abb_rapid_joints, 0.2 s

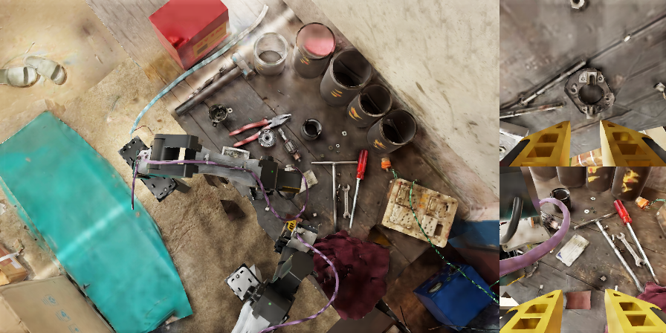R joints 14 34 28 -31 -10 -7, 228 -173 163, 73 36 -58, 44 -90 -1, 31. L joints -49 114 78 -57 0 -19, 230 -2 28, -3 4 -100, -50 -87 -2, 21. Camera 133 -74 1301, 8 10 -99, 76 -65 0
T_ROB_R: MoveAbsJ [14.1,34.1,28.5,-30.6,-10.0,-7.1], vmax, fine, tool0;
T_ROB_R: g_MoveTo 31.3;
T_ROB_L: MoveAbsJ [-48.7,113.9,78.0,-56.8,-0.1,-18.9], vmax, fine, tool0;
T_ROB_L: g_MoveTo 20.9;

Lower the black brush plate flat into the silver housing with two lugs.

T_ROB_R: g_MoveTo 30.1;
T_ROB_L: MoveAbsJ [-48.8,114.7,77.4,-53.1,0.0,-19.0], vmax, fine, tool0;
T_ROB_L: g_MoveTo 20.3;
